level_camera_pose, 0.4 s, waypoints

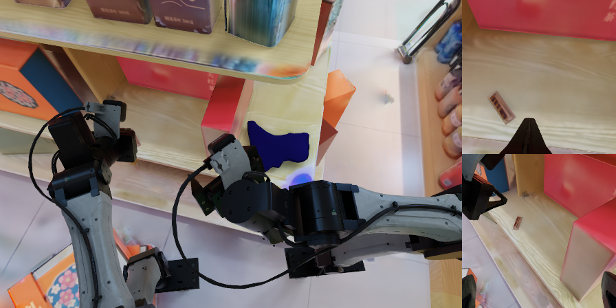R -46 486 235, -60 36 72, 76 -1 64, 91. L -263 578 369, 9 58 81, 99 0 -11, 0. Camera 1103, -2 88 47, 100 2 0
R489621309440536572576499564091 L434645342509558581599500489000

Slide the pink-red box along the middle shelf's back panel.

R489621309440536572577499564091 L434646342509559580599500489000
